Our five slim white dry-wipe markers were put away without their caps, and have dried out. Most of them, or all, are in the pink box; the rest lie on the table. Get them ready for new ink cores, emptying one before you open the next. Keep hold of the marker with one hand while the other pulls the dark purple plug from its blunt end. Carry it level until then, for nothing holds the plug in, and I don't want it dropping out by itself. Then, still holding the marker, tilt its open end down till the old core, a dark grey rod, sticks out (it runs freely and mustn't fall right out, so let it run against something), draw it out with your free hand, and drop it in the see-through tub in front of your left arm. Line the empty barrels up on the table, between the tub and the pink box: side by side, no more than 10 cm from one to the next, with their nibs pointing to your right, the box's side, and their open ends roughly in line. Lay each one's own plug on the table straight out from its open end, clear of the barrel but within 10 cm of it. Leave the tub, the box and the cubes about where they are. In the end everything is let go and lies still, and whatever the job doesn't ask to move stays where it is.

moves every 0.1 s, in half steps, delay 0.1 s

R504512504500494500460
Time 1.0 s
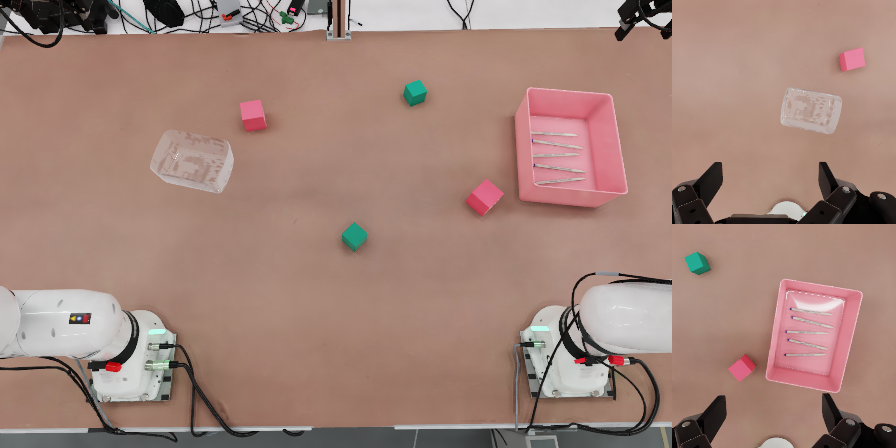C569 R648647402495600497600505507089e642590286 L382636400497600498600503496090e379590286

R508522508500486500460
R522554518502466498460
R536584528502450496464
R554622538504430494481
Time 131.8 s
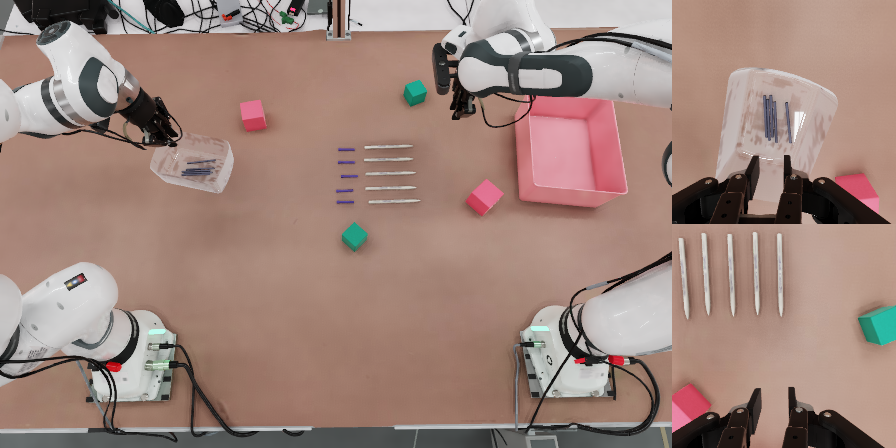C569 R582718415498600499497501600029e630601317 L398720397522598500498500600027e379592296

R502500500
hold
hold
hold
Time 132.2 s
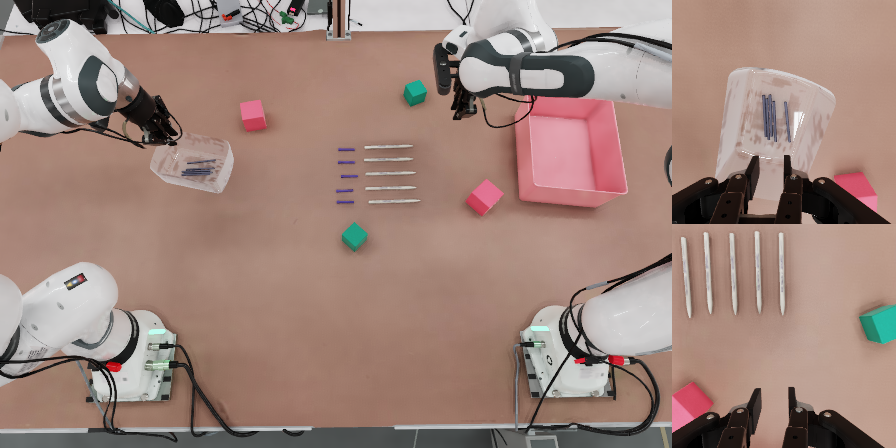C569 R582718415498600499498501600029e630601316 L398720397522598501498500600027e379592296

hold
R498502502
R498502502
hold
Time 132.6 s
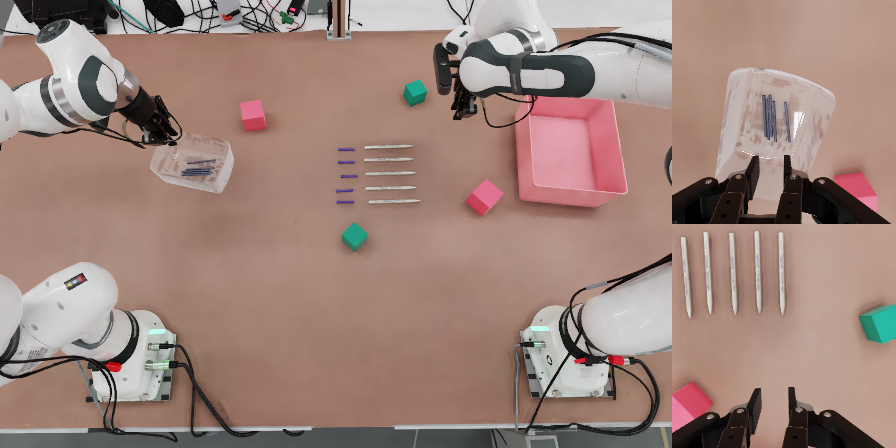C569 R582718415498600499497501600029e630601316 L398720397522598501498500600027e379592296

hold
hold
hold
hold
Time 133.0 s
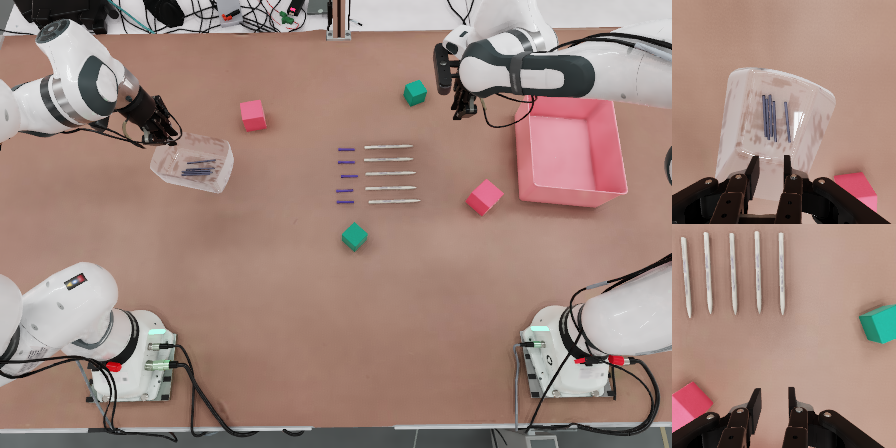C569 R582718415498600499497501600029e630601316 L398720397522598501498500600027e379592296

hold
hold
hold
hold
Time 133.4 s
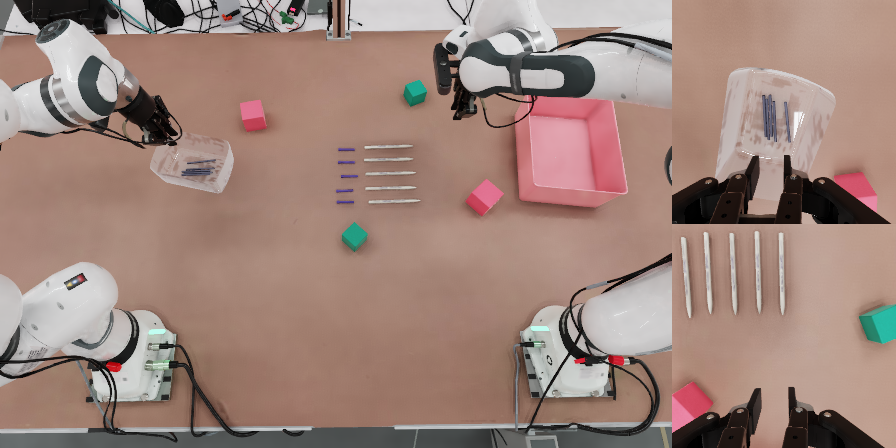C569 R582718415498600499497501600029e630601316 L398720397522598501498500600027e379592296

done
